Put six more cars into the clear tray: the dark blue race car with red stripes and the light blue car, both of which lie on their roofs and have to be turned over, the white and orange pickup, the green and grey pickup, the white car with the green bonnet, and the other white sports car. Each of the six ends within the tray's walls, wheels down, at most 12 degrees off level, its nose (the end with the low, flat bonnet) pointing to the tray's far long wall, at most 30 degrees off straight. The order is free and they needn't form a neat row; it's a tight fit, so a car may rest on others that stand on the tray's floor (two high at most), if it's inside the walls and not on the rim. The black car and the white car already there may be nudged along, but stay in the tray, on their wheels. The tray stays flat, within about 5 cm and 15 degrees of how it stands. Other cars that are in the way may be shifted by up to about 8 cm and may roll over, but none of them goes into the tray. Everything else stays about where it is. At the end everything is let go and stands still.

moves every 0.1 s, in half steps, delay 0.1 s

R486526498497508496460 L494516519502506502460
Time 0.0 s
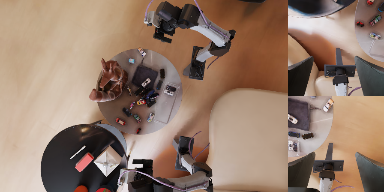C588 R524747344456589508517499599087 L496747167455589507512499599087

R470552498495518493460 L485532540501512504460
R460572497493526489476 L481544554503516506474
R467560494493524489500 L490530547503512506500
R469560494493528491500 L492526547503510506500
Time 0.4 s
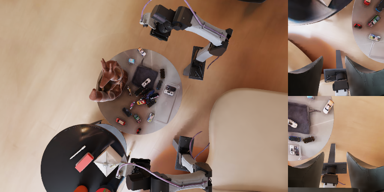C588 R519757344461592508524502597047 L492754173456589511520498598044

R462560495495530493500 L485526553505512511500
R459570493495534491500 L480536560505514511500
R469556494495528491500 L489526543503510506500
R472556495497528494500 L488530545503510504500
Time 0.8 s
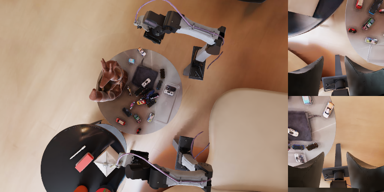C588 R514766343465593510535503593047 L489760181453587515528498596044

R466556496497530496500 L482534550503510506500
R463568493497530494500 L478548560503514504500
R470558494497526492500 L486538545502510500500
R472560495497526492500 L484540546502510500500
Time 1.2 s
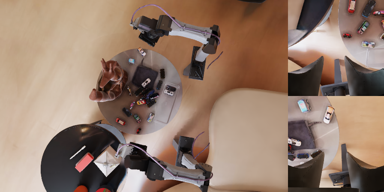C588 R508777342471595511549504587047 L486767190452585521536498593044

R464562495497528496500 L477544554503512504500
R461574493497532494500 L476554563503516504500
R475558493497524492500 L488542545502510500500
R475558493497524494500 L488542545502512500500
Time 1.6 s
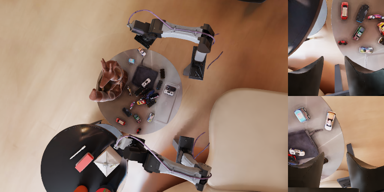C588 R503788342476596512559504580047 L483774198451584525543498590044

R466560496499526496500 L479542552501514504500
R465570494497528494500 L478548560501516504500
R479560493497522492500 L488544545500512500500
R485548494499518496500 L489534539502512500500
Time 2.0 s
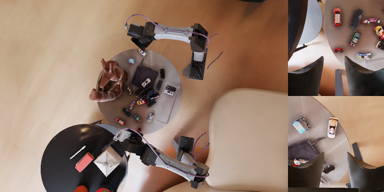C588 R498796341480597512567505574047 L479779205450582529549498587044

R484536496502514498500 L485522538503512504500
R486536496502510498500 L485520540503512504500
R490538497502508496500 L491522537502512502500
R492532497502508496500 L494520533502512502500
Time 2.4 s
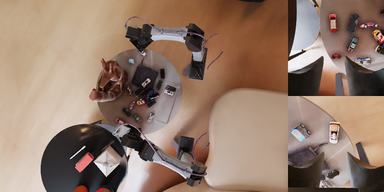C588 R496802341481597512572505570047 L477782210449580532552499585044

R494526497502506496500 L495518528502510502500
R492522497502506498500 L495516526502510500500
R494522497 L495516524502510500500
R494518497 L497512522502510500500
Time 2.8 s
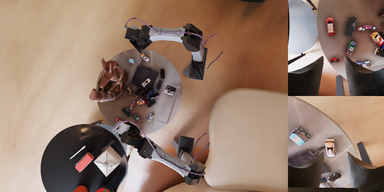C588 R495805341482598512574505567047 L475784214449579534555499584044

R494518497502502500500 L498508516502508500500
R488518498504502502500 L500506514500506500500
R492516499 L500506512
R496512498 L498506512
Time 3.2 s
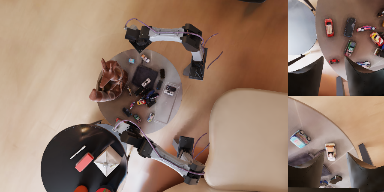C588 R494807341481597513574506567047 L475784214450579535556499583044

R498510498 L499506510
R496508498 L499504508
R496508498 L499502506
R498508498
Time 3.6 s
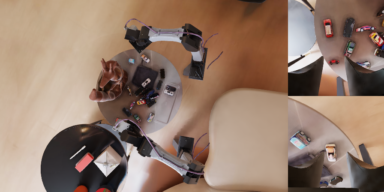C588 R494808340481597513574505567047 L475785215450579536557499582044

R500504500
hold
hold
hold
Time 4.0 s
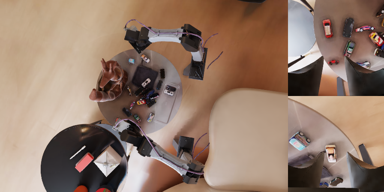C588 R494808341481597514575505566047 L475785216450579536558499582044

hold
R506500483500496502500 L491516523502506502500
R514498466500494502500 L482534546503514504500
R520494452500492502500 L481552558501518504500
R518488450499492506500 L487562557500520502500
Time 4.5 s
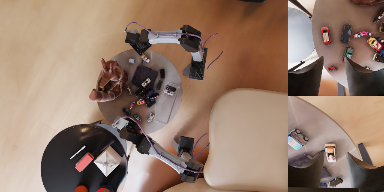C588 R497812336485598513572502569047 L471789223449576541562500578044

R516484452501492508500 L485560557500520502500
R518486456499492506500 L485554553500518502500
R509484473499496506500 L486560549500516502500
R501480490499500506500 L486564547501516504500
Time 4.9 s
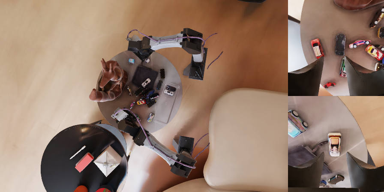C588 R501814328486598512569501573047 L468799232452574546570501572044

R494474499501502508500 L493546527500510502500
R492472501501500510500 L505544507497506496500
R492472501501500510500 L504536499
R494488501499500504500 L502524498
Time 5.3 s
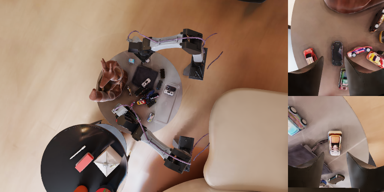C588 R501814328485598512569502572047 L466805236453573549573501568044

R498508502500500498500 L505520495
R498530500499500494500 L505510495
R500546500499500490500 L502506496
R502554500500500488500 L502506496
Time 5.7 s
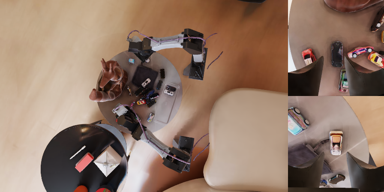C588 R500814328484598512569503572047 L466807236453574549573501568044

R506554501498500486500 L502506496
R502536500499500492500 L502506496
R500522500 L500504498
R500514500500500498494
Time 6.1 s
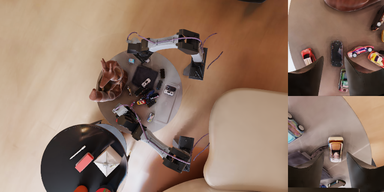C588 R500819328487599512569500572047 L467807236454574549573501568044

R500512500499500496494
R502514500
R504514501
R504512501
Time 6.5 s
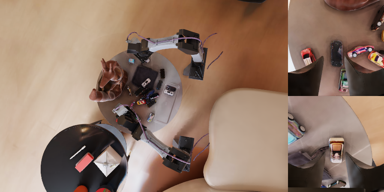C588 R499820328487598512569501572042 L467808236454574549573501568044

R504514501
R502512500499500496460
R502508500500500498460
R500502500500500500474
R500502500500500500474
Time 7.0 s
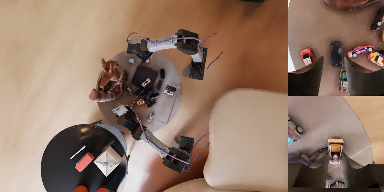C588 R500821328488599512569500572027 L467808236454574549573501568044

R500502500500500500474
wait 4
R502490500
R502480500500500502490
R502476500
R498470500501500506490
R498464500501500508490
R496458501501500510490
R494452501500500512490
R492448501500500514490
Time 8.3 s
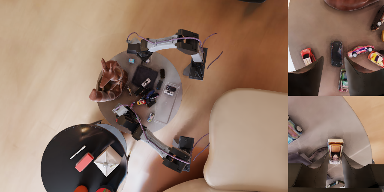C588 R500820328489599512569499572027 L467808236454574549573501568044

R494452501500500512490
R494458501501500510490
R496464499501500508490
R494466501501500510490
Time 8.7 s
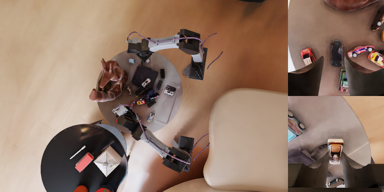C588 R500818328487598512569500572027 L467808236454574549573501568044

R492466501501500510490
R494466501501500510490
R494470501501500508490
R498482500
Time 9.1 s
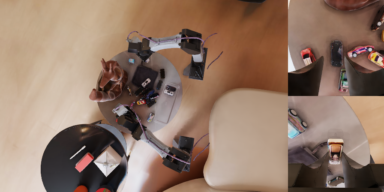C588 R500815328485598512569502572027 L467808236454574549573501568044

R498494500
hold
hold
R492470499500496502490
R486440496501492506490
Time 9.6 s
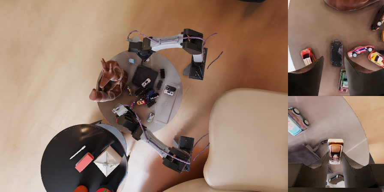C588 R500814328485598512569502572027 L467808236454574549573501568044

R472420496500490512490
R471426486502476512490
R485446474503464508490
R508480465502452498490
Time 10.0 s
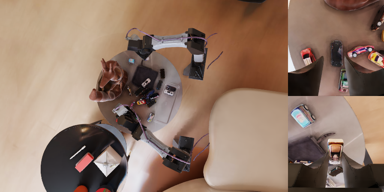C588 R499804327482598512565503576027 L467808236454574549573501568044

R527500461501446490490
R527502461501442490490
R530502457499440490490
R530502457499440492490
